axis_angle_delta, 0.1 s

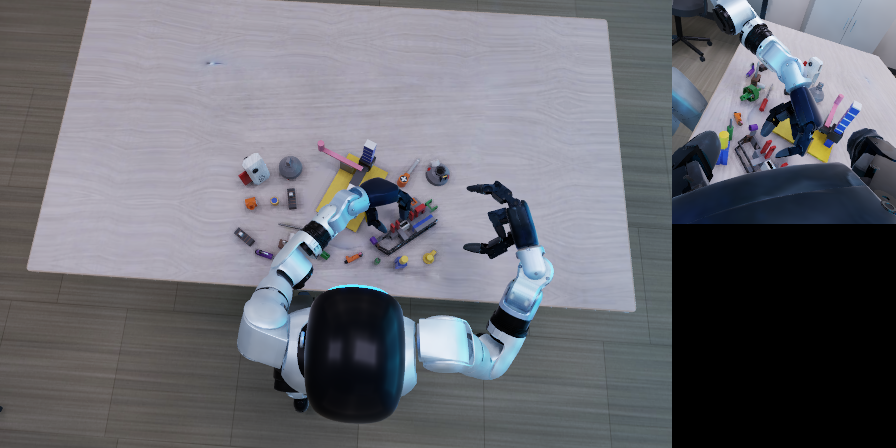R 230 -223 236, 10 93 -35, 96 0 28, 97, tips -26 33 126, -26 147 123, -51 51 53. L 258 -104 60, -54 -38 -75, 59 -81 -1, 43, tips 5 57 127, 6 109 134, 43 43 56. Camera 31 27 996, 23 1 -97, 3 -100 0

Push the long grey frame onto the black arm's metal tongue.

right position: 0.0 0.0 0.0; rotation: 0.12 -0.99 0.03 0.1
left position: -0.8 -1.2 -0.2; rotation: -0.25 -0.38 -0.89 1.7; gripper: 4.0; thumb: 0.0 -0.1 0.0
